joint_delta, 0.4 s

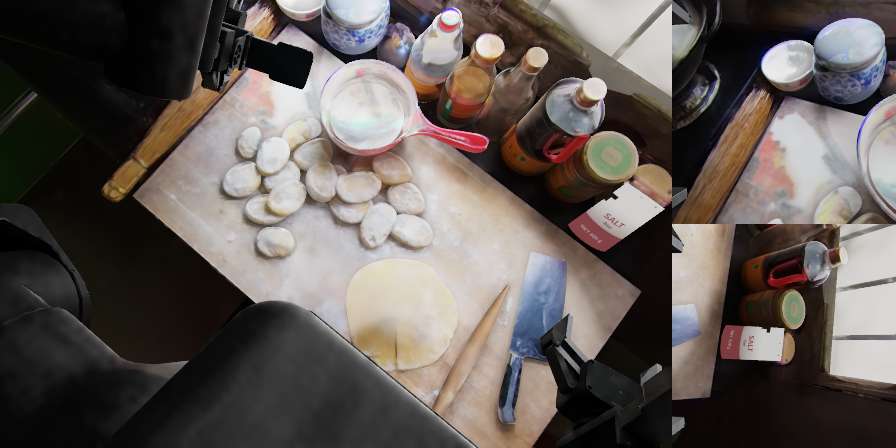R joints 25 -11 -10 -161 -22 80 -2, 358 -226 265, 81 13 -57, 16 -99 1, 107. L joints 71 103 53 -139 44 82 1, 381 415 235, 44 33 -84, -81 -27 -53, 107. Camera 154 36 898, 16 13 -98, 64 -77 0

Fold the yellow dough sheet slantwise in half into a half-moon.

L637752580534645527633500
